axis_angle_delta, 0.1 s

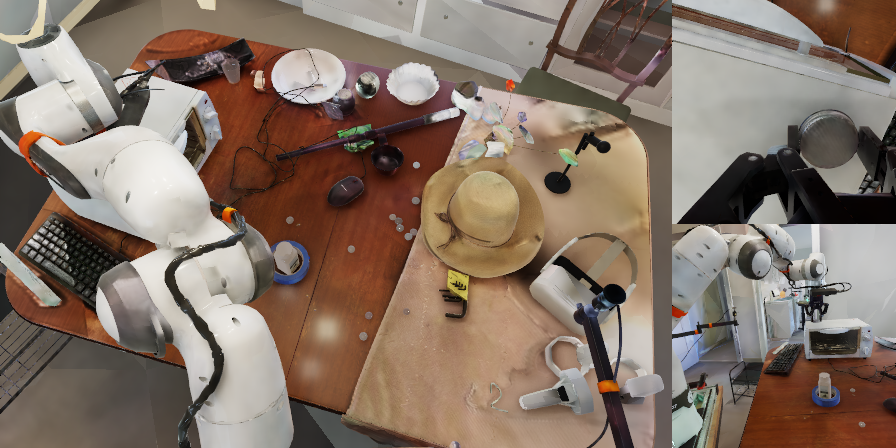R 651 375 242, -2 2 -100, -99 13 2, 44. Camera 49 -91 1114, 46 -1 -89, -1 -100 0

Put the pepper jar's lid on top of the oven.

position: 0.9 0.8 -1.3; rotation: -0.61 -0.55 -0.56 2.3; gripper: 0.3
